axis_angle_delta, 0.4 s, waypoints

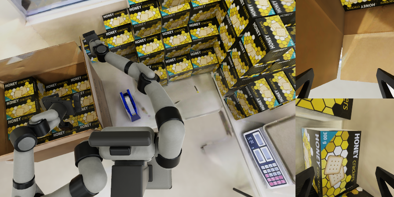R 582 250 178, 51 40 -76, 71 30 64, 89. L 197 251 406, 78 -2 -63, 0 100 -3, 89. Camera -63 -99 1176, 30 3 -95, -1 -100 -3

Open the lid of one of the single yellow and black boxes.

right position: 1.9 -1.6 -2.5; rotation: -0.33 -0.30 -0.90 2.0
